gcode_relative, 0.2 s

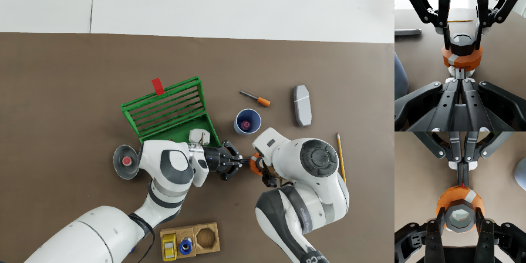R 478 -225 70, 0 2 -100, 100 -3 0, 46. L 484 -173 39, -3 -91 -42, -100 3 0, 4. Camera 449 0 875, 16 -2 -99, 2 -100 2

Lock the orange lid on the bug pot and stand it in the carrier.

T1 G91 G1 X0.3 Y0.1 Z0.0 A0.0 B0.0 C-7.5 S5.6
T2 G91 G1 X-0.3 Y-0.2 Z0.0 A0.0 B0.0 C0.0 S0.1
